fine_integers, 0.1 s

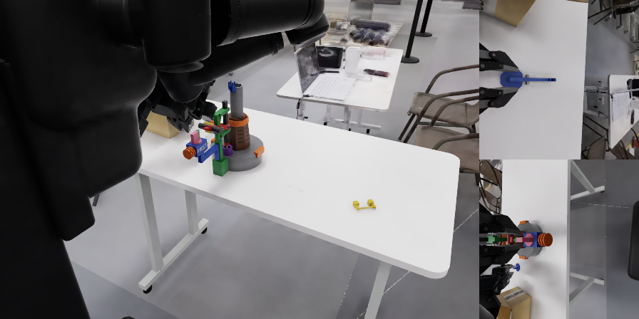R 250 23 235, 54 4 -84, -8 100 -1, 18. L 604 211 56, 69 9 -71, 13 -99 0, 26. Camera -345 -555 631, 70 48 -52, 56 -83 -1
24950,2337,23451,-1067,25630,173,1785,60379,21125,5648,-28573,-1897,-11690,2552

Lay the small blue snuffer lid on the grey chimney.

24948,2352,23472,-1081,25622,175,1824,61608,21226,4374,-28460,-1856,-11773,2606
